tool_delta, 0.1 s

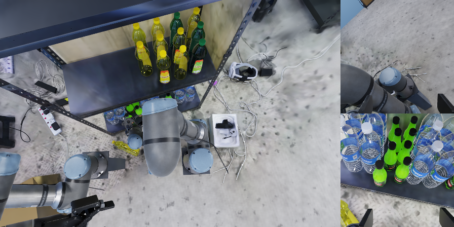R -226 1164 239, -15 87 48, 87 -12 49, 88. L -164 539 -149, 77 64 7, -29 45 -84, 87. Camera 1677, 0 97 26, 100 0 0

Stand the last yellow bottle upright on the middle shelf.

R449437580516487483500 L500500500500500500501
